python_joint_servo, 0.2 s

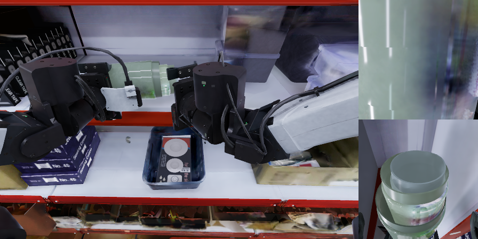R joints 58 91 44 39 31 93, 309 27 110, 88 45 -12, -10 -8 -99, 98. L joints -31 64 24 31 -24 81, 341 191 106, 98 -10 -15, -15 -8 -99, 93. Camera -73 6 332, 77 2 -64, 2 -100 0
right.servo_j([1.019, 1.582, 0.763, 0.678, 0.548, 1.623])
right.gripper.move(0.098)
left.servo_j([-0.534, 1.116, 0.419, 0.534, -0.425, 1.415])
left.gripper.move(0.093)

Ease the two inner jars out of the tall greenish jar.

right.servo_j([0.988, 1.623, 0.808, 0.680, 0.514, 1.620])
left.gripper.move(0.053)
